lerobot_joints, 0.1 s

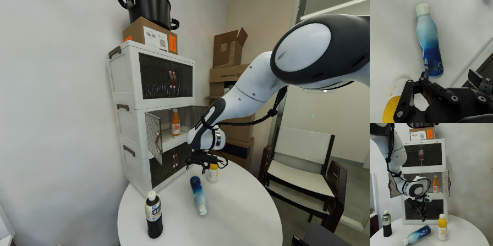R joints -10 33 6 -113 13 153 21, 645 -28 145, 15 15 -98, 58 78 21, 89. Camera 164 339 612, 82 -51 -25, -53 -85 -1
{"j1.pos": -10.0, "j2.pos": 33.0, "j3.pos": 5.9, "j4.pos": -113.5, "j5.pos": 13.0, "j6.pos": 153.3, "j7.pos": 20.9, "grip.pos": 100}

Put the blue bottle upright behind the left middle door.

{"j1.pos": -2.5, "j2.pos": 34.6, "j3.pos": -0.6, "j4.pos": -113.0, "j5.pos": 2.5, "j6.pos": 148.1, "j7.pos": 23.4, "grip.pos": 100}
